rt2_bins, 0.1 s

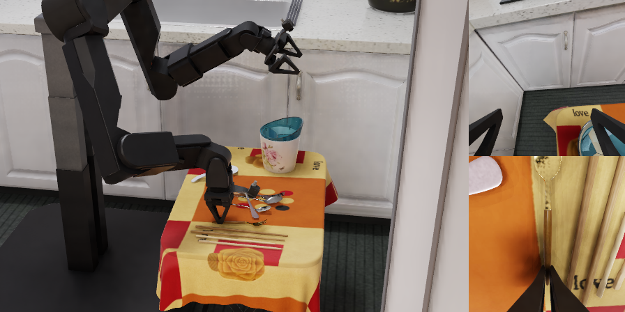R 454 -179 18, 3 -10 -100, 1 -100 10, 5. L 608 277 305, 86 10 -51, 2 -98 -18, 99. Base. Camera 756 -1801 1052, -14 88 -46, 99 16 0

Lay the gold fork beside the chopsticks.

0 129 128 128 128 128 127 255 128 128 128 128 128 128 2 128 128 128
